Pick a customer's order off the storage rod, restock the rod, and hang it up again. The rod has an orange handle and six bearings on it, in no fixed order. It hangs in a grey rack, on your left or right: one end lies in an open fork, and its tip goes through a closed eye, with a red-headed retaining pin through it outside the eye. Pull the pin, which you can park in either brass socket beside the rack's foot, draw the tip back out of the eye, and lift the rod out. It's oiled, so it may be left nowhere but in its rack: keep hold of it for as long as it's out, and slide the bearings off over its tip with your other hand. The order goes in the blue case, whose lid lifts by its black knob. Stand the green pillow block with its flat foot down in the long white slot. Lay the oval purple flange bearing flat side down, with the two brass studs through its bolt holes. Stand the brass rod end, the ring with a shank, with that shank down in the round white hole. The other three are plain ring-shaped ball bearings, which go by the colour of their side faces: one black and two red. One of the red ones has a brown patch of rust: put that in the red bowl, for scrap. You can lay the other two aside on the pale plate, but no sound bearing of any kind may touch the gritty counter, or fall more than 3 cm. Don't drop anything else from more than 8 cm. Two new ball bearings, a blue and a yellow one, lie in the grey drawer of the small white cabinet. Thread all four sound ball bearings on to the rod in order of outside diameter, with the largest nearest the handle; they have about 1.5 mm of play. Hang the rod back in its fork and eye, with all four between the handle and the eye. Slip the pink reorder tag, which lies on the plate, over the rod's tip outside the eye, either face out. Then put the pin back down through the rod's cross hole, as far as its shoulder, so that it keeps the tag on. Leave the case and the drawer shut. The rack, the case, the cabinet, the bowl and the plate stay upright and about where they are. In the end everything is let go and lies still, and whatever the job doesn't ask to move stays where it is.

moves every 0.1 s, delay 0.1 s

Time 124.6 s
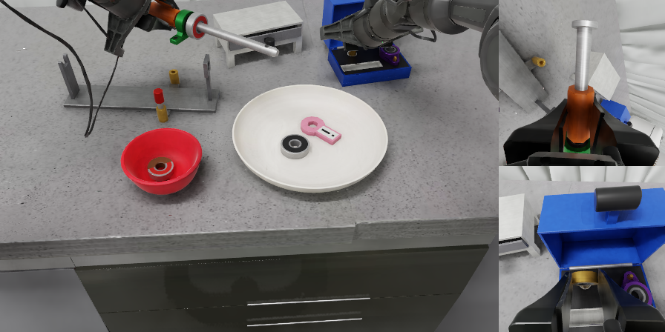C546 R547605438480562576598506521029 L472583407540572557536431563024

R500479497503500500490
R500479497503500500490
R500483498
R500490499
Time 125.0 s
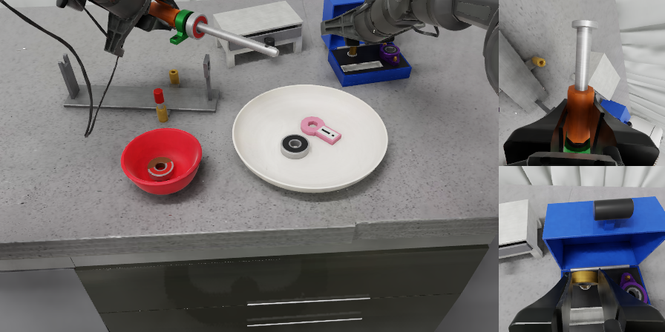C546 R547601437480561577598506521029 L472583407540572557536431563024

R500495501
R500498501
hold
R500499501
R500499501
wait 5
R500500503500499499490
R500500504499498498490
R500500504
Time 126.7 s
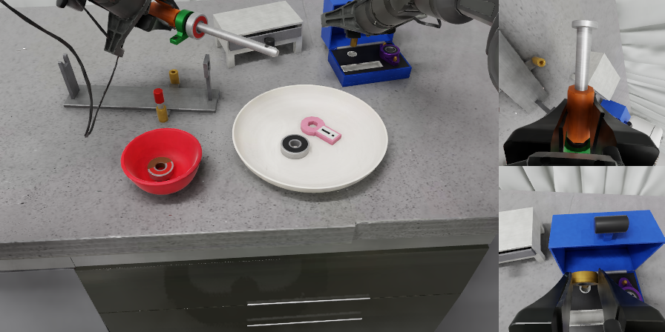C546 R547598438480560577597504522029 L472583407540572557536431563024

R500506500
R500504501
R500502500
hold
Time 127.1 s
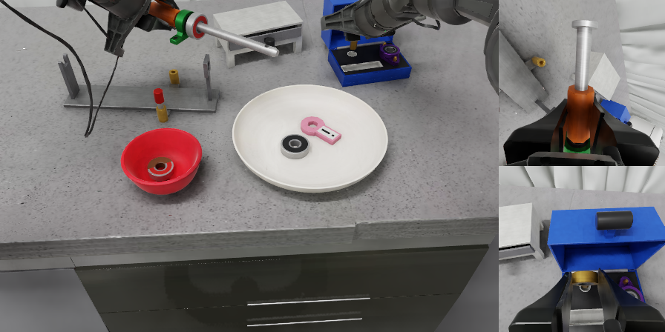C546 R546600438480561576597504523029 L472583407540572557536431563024

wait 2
R501503500500502501490
R502506500500504502490
R502509500499503502490
R501512500
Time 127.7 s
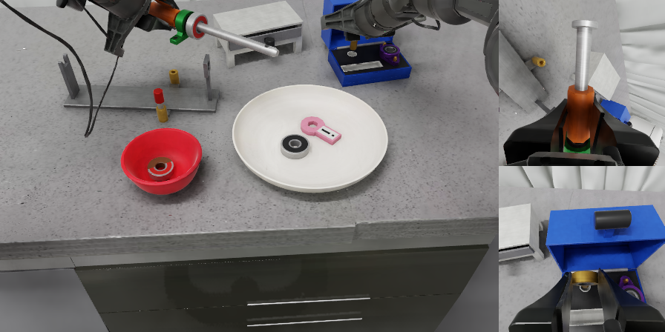C546 R547600438480561576598505521029 L472583407540572557536431563024

R500514500498501500490
R500514500
R500511500
R500510500499500500490
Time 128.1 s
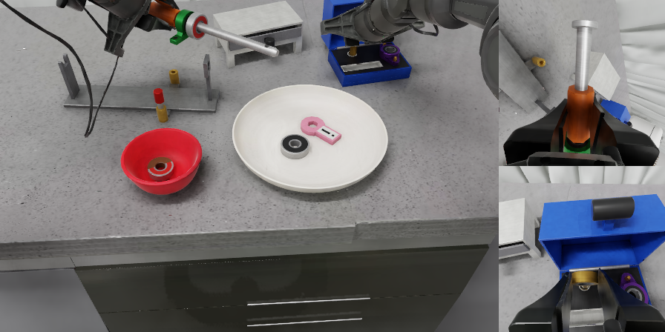C546 R547603438481562576598506520029 L472583407540572557536431563024

R500512499498500499490
R500513499
R500513499
R500512499
R500512499
R500512499
R500512499
R500512499
R500511499
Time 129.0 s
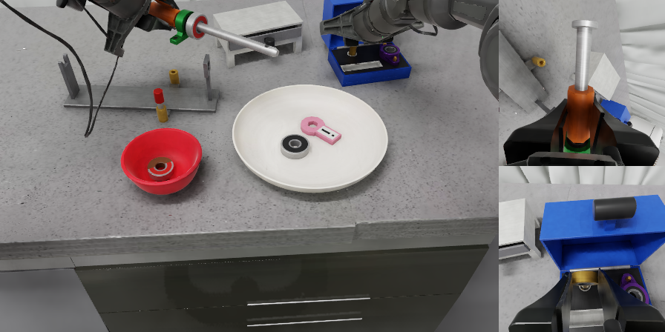C546 R547603439481562576598506520029 L472583407540572557536431563024

R500511498
R500511498
R500510498
R501510498
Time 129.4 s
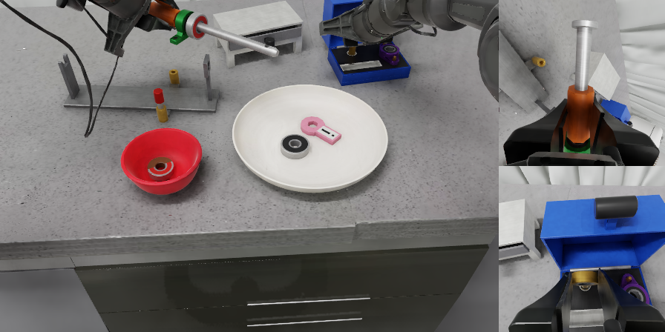C546 R547606439481563575598506520029 L472583407540572557536431563024

R501498498
R501498498
R500499498
R500499498499500500514
R500499498499500500513
R500499498499500500511
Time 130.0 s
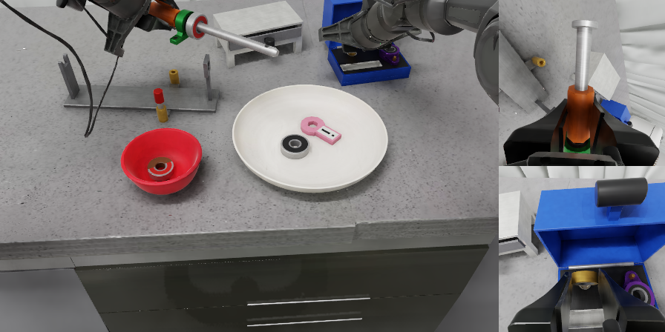C546 R547607438481564574598506520039 L472583407540572557536431563024

R501495501
R500493503
R500493503
R501486500
R501479498
R502473495
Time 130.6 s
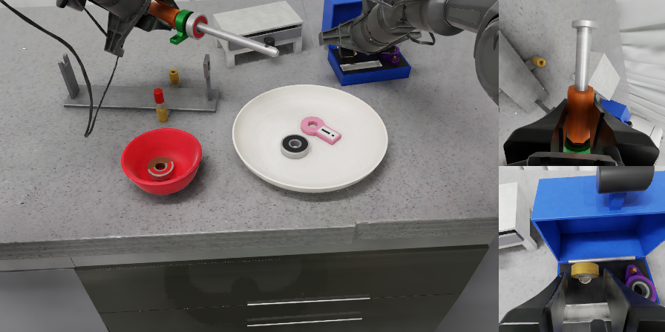C546 R547607437481566573598506520040 L472583407540572557536431563024

R502469495
R505467488504504507500
R507466481507509513500
R507466475508511518500
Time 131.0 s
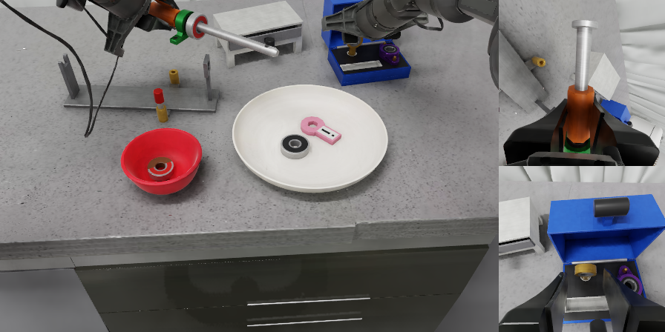C546 R548597433480563575598509518040 L472583407540572557536431563024

R506467474509513520500
R503468474510512521500
R500469474511512521500
R498471473511511521500
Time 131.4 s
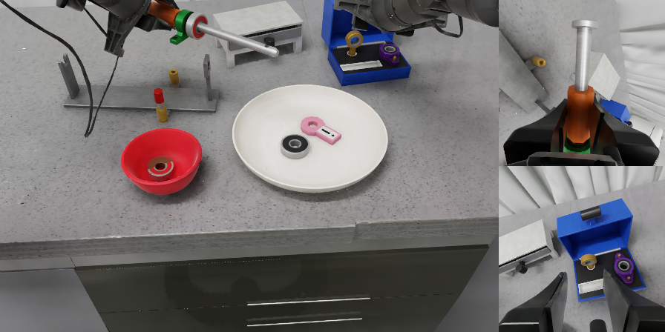C546 R549588424478553582596527508040 L472583407540572557536431563024

R496472472511511521500
R491474472510510522515
R487476472510509522515
R484478472509507522508
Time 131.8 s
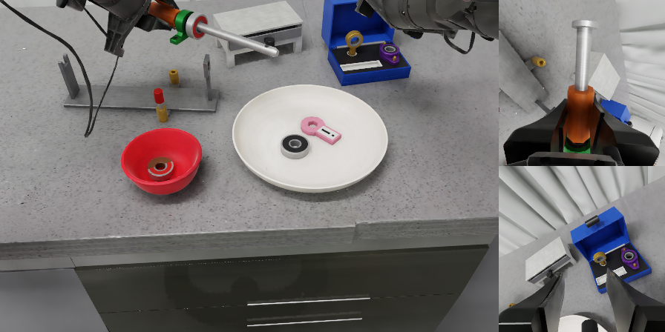C546 R549576413478538590588548501050 L472583407540572557536431563024

R482481472509506522500
R488490483506504516500
R486492484505503516500
R481493481505501517500
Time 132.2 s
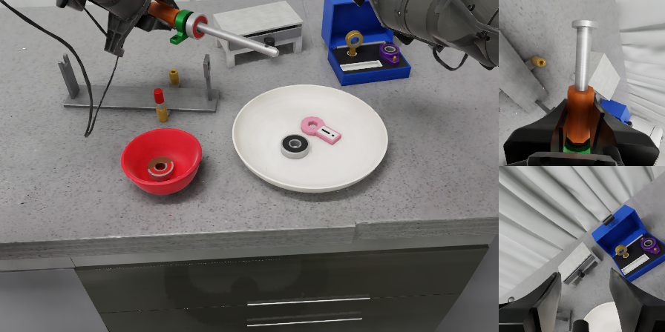C546 R544568403477524594574567501055 L472583407540572557536431563024

R484496485503501513500
R480496485503500514500
R476496484503499515500
R480499488502500513500
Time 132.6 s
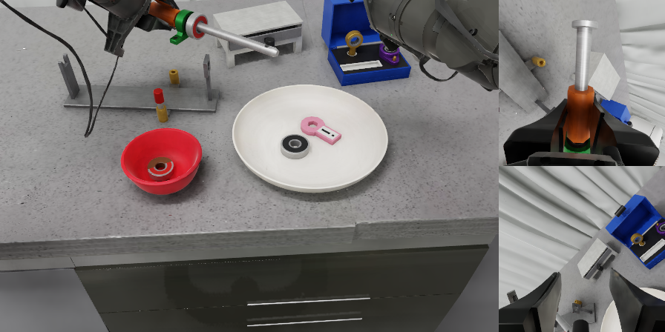C546 R537563395473514595559581505055 L472583407540572557536431563024

R477500488501499513500
R472501487500498514500
R475504490499499512500
R472506491498498513500
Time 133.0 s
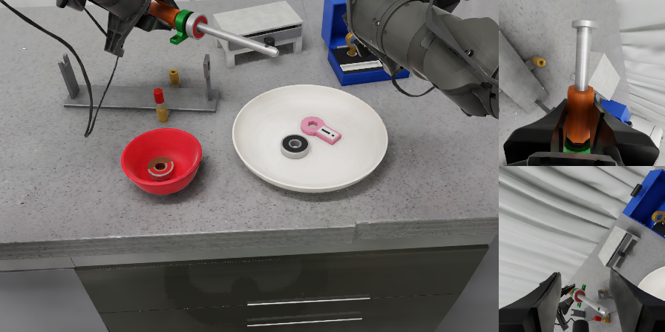C546 R528559388468507595542590508055 L472583407540572557536431563024

R467507491496498513500
R468509492496497511500
R465513495495498510500
R459516498493498510500
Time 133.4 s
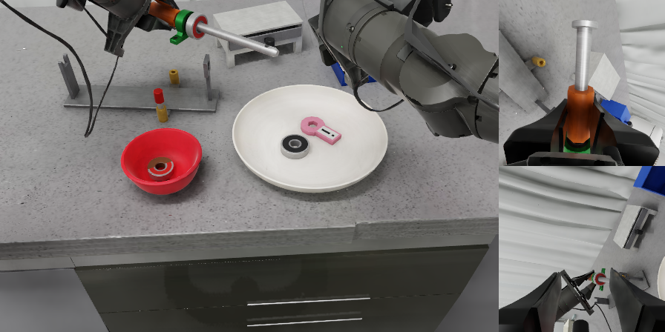C546 R519558383466503594524597506055 L472583407540572557536431563024

R458518501492498509500
R456522507491500508500
R454524512491502508500
R455525513491503506500
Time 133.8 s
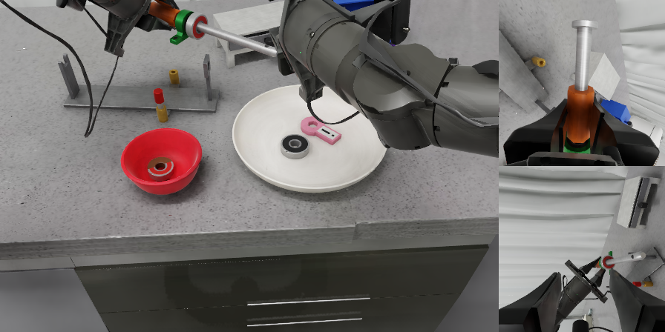C546 R509561382466506594510599498055 L472583407540572557536431563024

R458529518491505506500
R460531523491507506500
R467527521493506504500
R471526521494507503500
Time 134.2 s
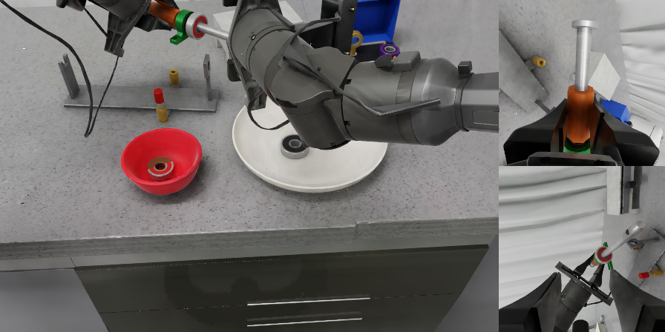C546 R499569386474513596497599486055 L472583407540572557536431563024

R475524521496507502500
R477522520497507502500
R480518514498504500500
R482515512499502499500
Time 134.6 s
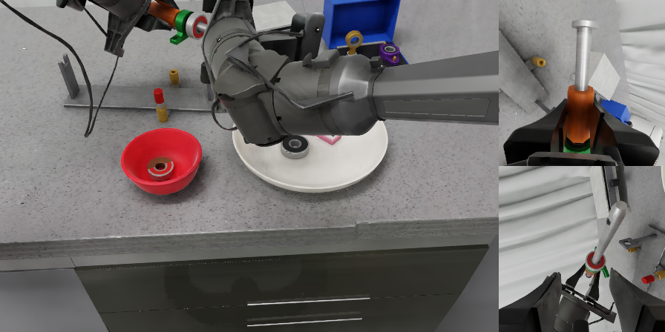C546 R494576392485518597487597480055 L472583407540572557536431563024

R483512512500501499500
R484511511500501499500
R485510510500500498500
R485509509500499498500
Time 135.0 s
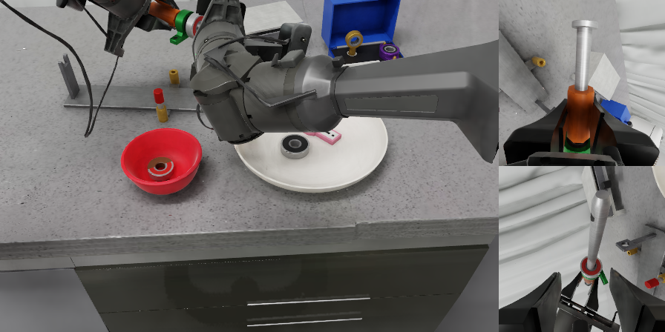C546 R493579395493521598480595478055 L472583407540572557536431563024

R485509509501499498500
R485508509501499498500
R486508508501499497500
R486505506502497496500
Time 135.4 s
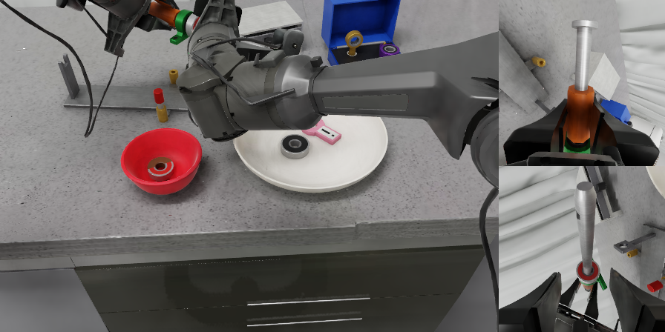C546 R492582397497522597476594477055 L472583407540572557536431563024

R487504504502496495500
R487502502502495495500
R487501502502494495500
R487502502503494495500
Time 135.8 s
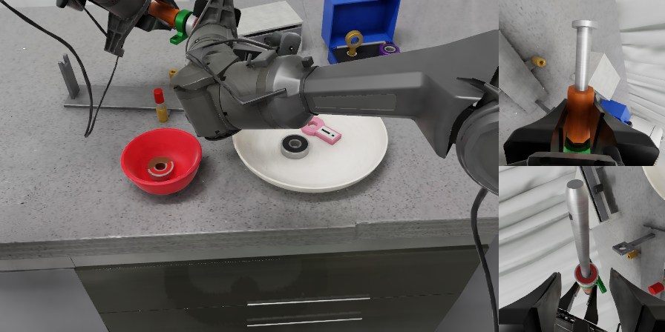C546 R492582397498523597475594477055 L472583407540572557536431563024

R487501502503494495500
R488501501502494495500
R490501500501495497500
R493500500501497498500
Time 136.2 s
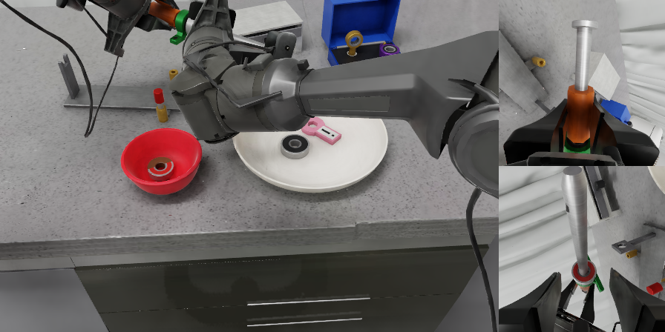C546 R490583398496522598478595478055 L472583407540572557536431563024

R497499500
hold
hold
hold
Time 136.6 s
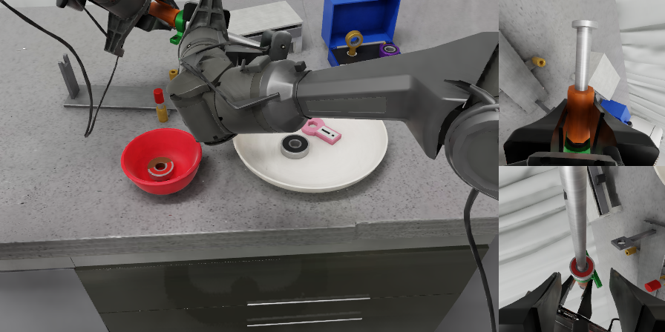C546 R489583398494521598480596478055 L472583407540572557536431563024

R500500508
R499501514
R498503517
R502503514
R503502512499501499500
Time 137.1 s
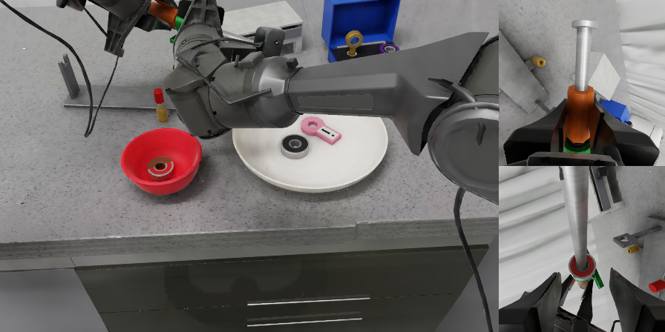C546 R487583401493521598480596478055 L472583407540572557536431563024

R503500511
R503500512
R504502512
R504502511
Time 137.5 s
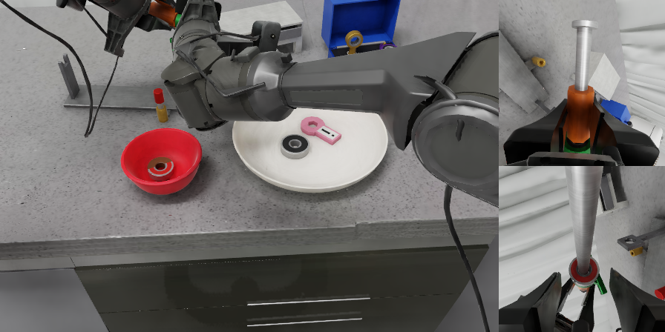C546 R486583404493521598482596478055 L472583407540572557536431563024

R504502511
R504501508
R505500505
R505499503
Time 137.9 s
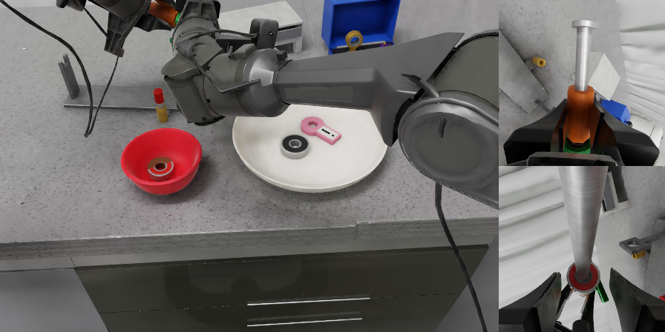C546 R485584406493521598483596478055 L472583407540572557536431563024

R505499503
R505499503
R505499502
R504499502
R503499501500501501488
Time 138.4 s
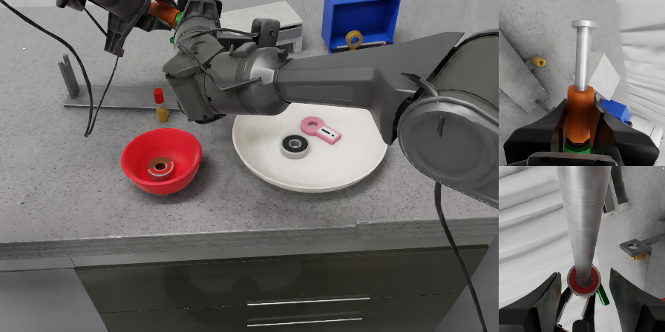C546 R486585407493522597482596478055 L472583407540572557536431563024

R501499500500501500488
R501499500500500500493
hold
hold
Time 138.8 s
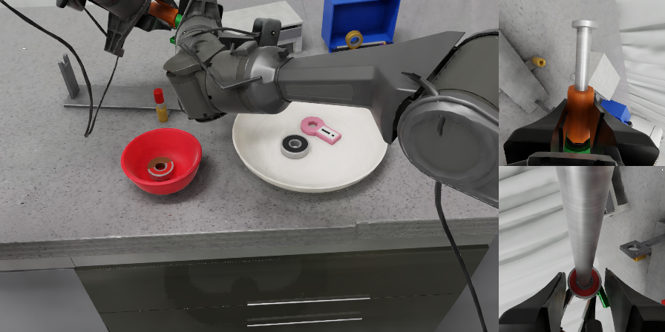C546 R487585407494522597481596477043 L472583407540572557536431563024

hold
R500499499500500500460
R500499499500500500460
R500500499500500500465
R500499500500500500465
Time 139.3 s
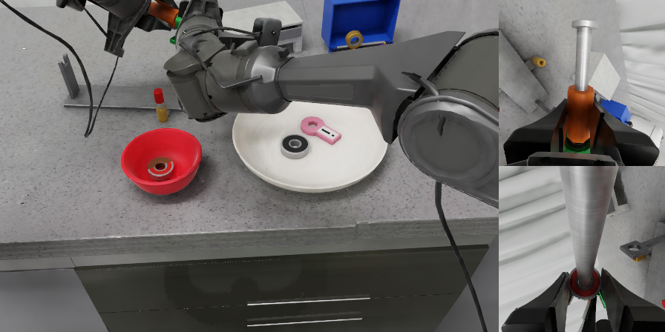C546 R487584407494522597482596477035 L472583407540572556537431563024

R500500500500500500465
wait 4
R504499496
R508499493
R517500486
R525501480
R529501477
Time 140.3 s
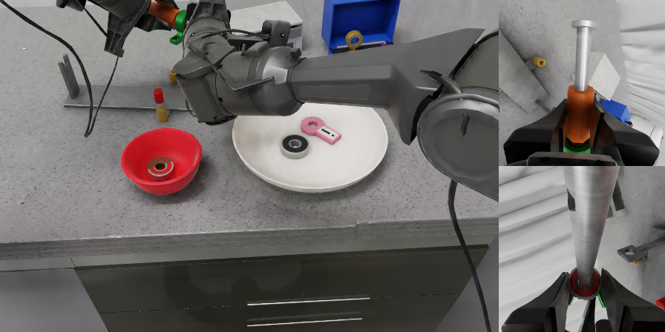C546 R492584403494523597482595477035 L472583407540572556537431563024

R531501477
R531501476
R531501476
R531502477
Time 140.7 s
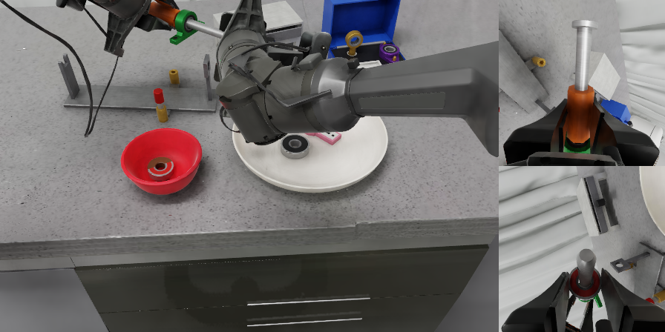C546 R503584395494522597481595477035 L472583407540572556537431563024

R531503477
R531503477500501499490
R531504477
R531504478
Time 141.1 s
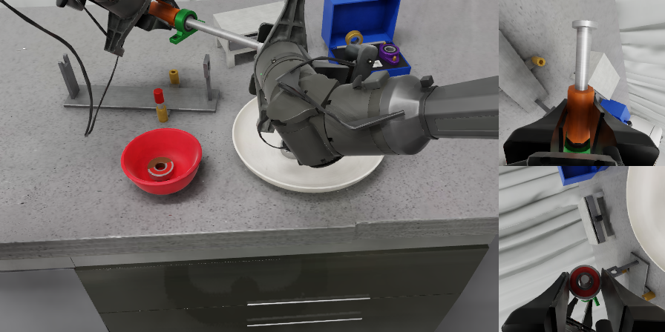C546 R514583387493522597480595477035 L472583407540572556536431563024

R532506478
R521508487
R510511495499501497490
R506513498499497490490
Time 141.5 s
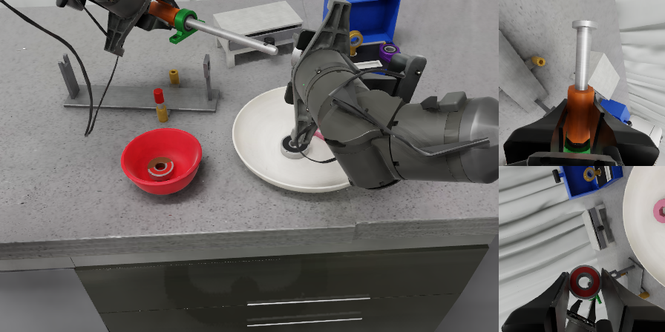C546 R521580381493520598479595479035 L472583407540572557536431563024

R507514497498493483490
R508516496498490478490
R508517496499489475490
R507519496499489475490
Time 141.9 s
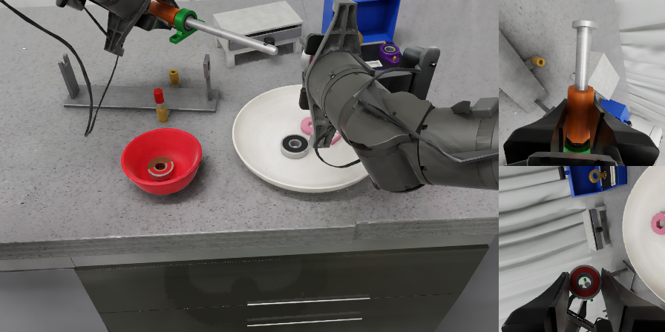C546 R524580380486521597496598479035 L472583407540572557536431563024

R507521496499489475490
R506522497498490475490
R506523498498490475490
R505524498498490475490
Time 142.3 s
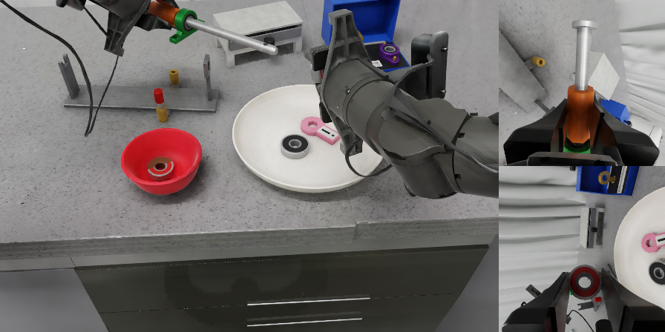C546 R527581378478522595523596483035 L472583407540572557536431563024

R505525498498490476490
R505526499497490476490
R505526499497490476490
R505526500497490477490
